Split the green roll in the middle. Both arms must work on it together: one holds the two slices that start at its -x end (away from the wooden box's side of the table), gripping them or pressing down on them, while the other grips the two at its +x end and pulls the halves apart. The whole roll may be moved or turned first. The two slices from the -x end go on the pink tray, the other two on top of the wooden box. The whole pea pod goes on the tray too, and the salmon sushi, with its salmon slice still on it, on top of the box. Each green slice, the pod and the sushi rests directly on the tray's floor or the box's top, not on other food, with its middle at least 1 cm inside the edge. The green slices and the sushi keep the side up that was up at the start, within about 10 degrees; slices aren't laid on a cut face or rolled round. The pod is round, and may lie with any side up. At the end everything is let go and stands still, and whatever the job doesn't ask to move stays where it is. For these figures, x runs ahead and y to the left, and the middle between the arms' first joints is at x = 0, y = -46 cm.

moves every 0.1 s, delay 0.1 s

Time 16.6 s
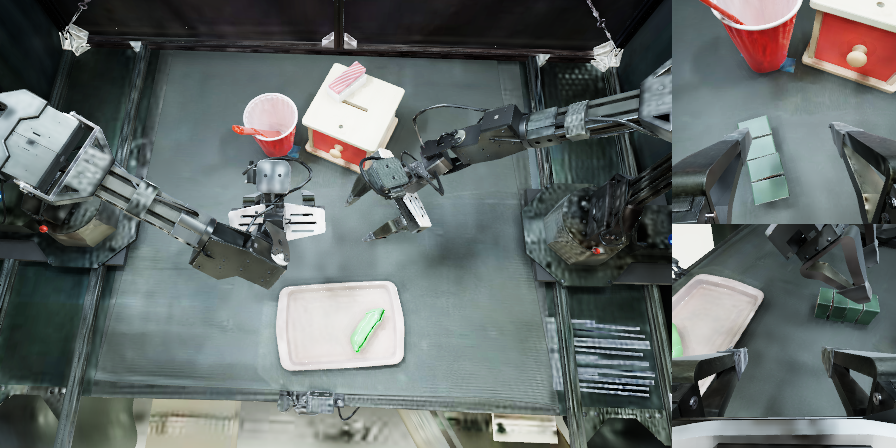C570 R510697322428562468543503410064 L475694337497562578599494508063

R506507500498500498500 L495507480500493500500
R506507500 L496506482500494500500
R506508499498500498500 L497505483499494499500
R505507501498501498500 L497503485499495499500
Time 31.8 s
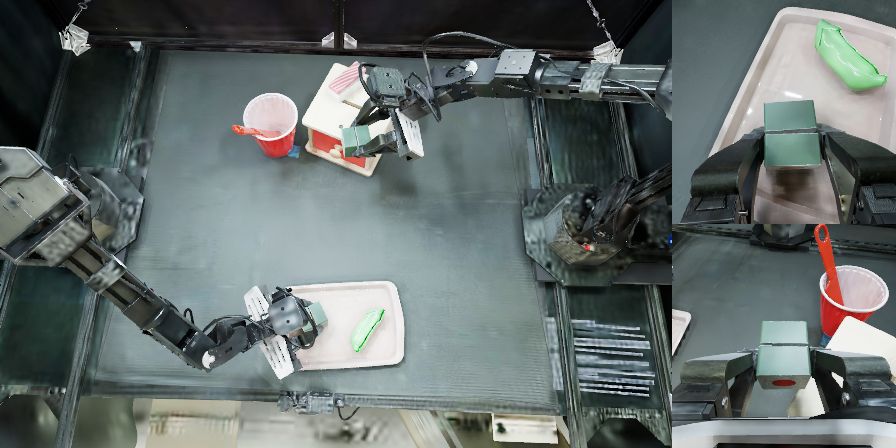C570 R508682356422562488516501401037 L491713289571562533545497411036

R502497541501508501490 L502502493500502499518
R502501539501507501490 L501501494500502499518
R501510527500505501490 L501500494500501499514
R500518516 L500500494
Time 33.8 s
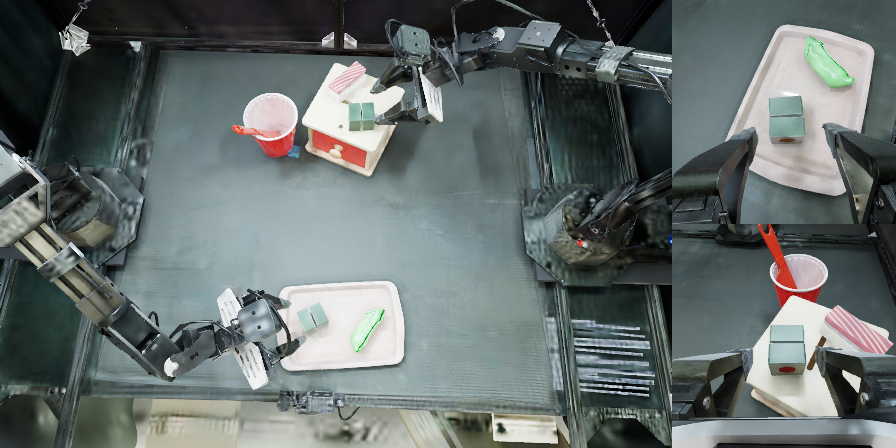C570 R517679369422562495507500400053 L484698285572562533545496411053

R500485505 L499496497
R499486504 L498496497
R500486504 L499497497
R500485504 L499497497
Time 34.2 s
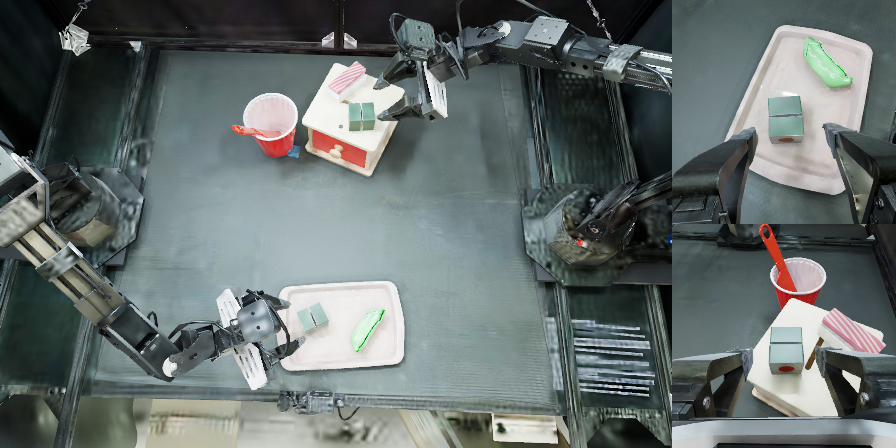C570 R518677370422562495507500400053 L484698285572562532544495410053

R500486504 L499497498
R498488504 L500497498
R497492504 L499498497
R496492504 L500497498
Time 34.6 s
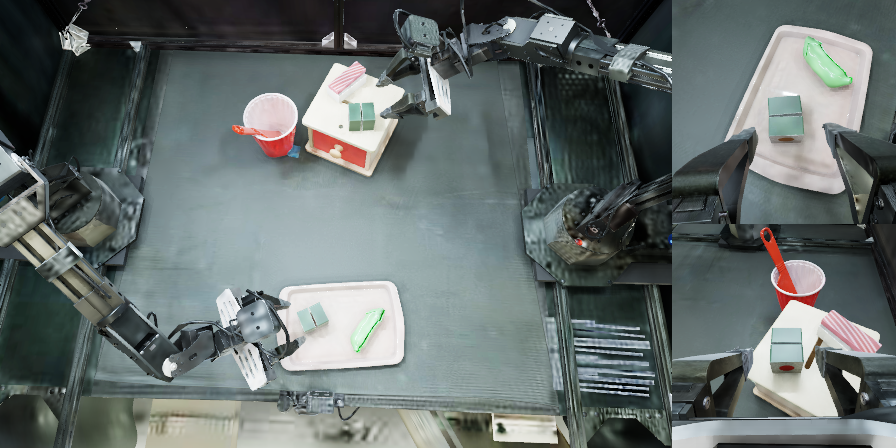C570 R519675370422562495507500400053 L483698285572562532544495410053

R497493504 L500497498
R497493504 L499496497
R497493504 L499498497
R496493503 L499497497
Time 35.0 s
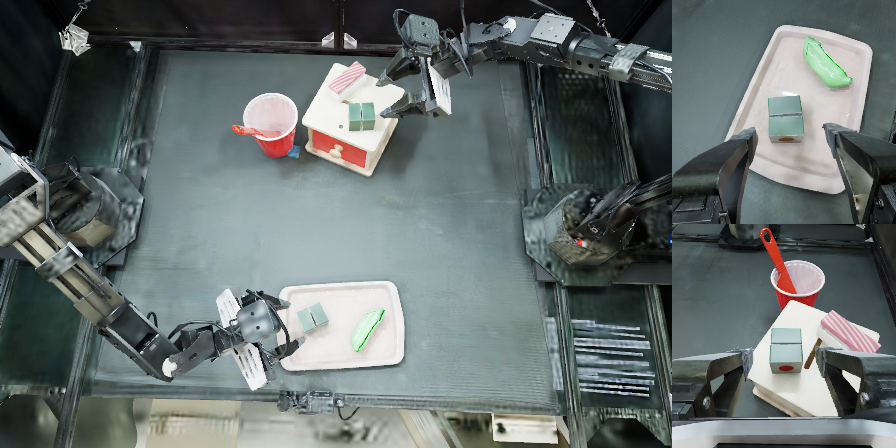C570 R519675370422562495507500400053 L483698285572562532544495410053

R496493503 L499498498
R497493503 L499498498
R496493503 L499497498
R497492504 L499498497
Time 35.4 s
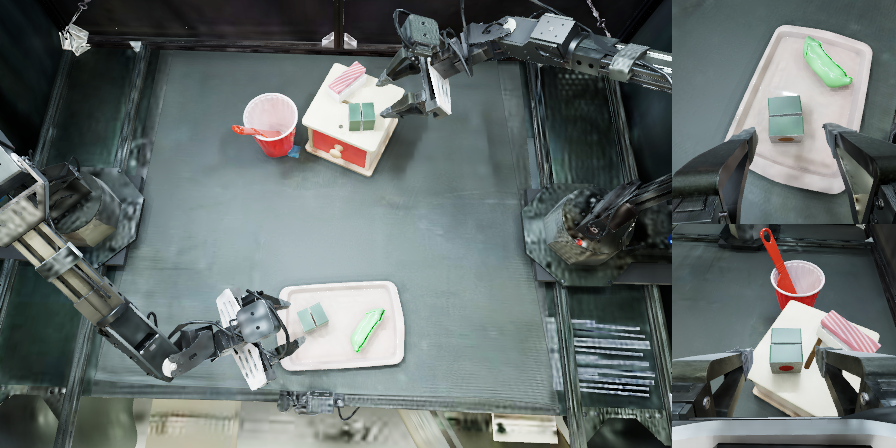C570 R519675370422562495507500400053 L483698285572562532544495410053

R497493504 L500497498
R496492503 L499498497
R496493503 L499497497
R496492503 L500497498
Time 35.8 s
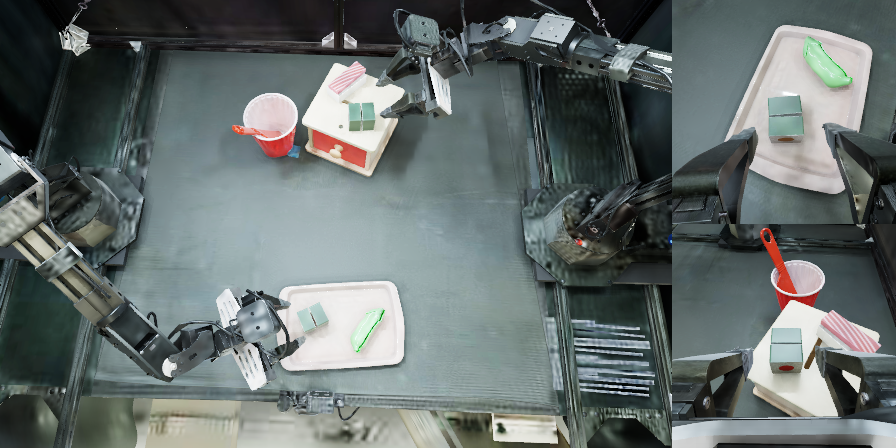C570 R519675370422562495507500400053 L483698285572562532544495410053

R497492504 L500497497
R497493504 L500497498
R496492503 L499498498
R497492504 L499498498
R496492503 L500497497
R496492503 L500497497
R496493503 L500497498
R497493504 L500497498
done
